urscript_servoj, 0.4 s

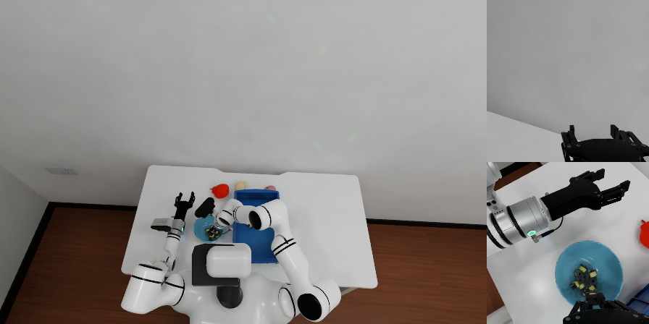R joints 118 110 -18 59 -35 22 7, 324 121 145, 14 26 -96, 85 -52 -1, 15. L joints -14 -120 118 19 -33 60 -27, 473 277 153, 100 -7 -6, -4 -93 36, 62. Camera -112 -36 1417, 53 4 -84, 8 -100 1
servoj([2.0573, 1.9133, -0.3199, 1.0379, -0.6102, 0.3819, 0.1157]) # right
rq_move(192) # right
servoj([-0.2432, -2.0889, 2.0578, 0.3238, -0.5706, 1.0543, -0.4728]) # left
rq_move(0) # left

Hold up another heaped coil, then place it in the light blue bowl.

servoj([1.9759, 2.0747, -0.3395, 0.8982, -0.6492, 0.3128, 0.0676]) # right
rq_move(255) # right
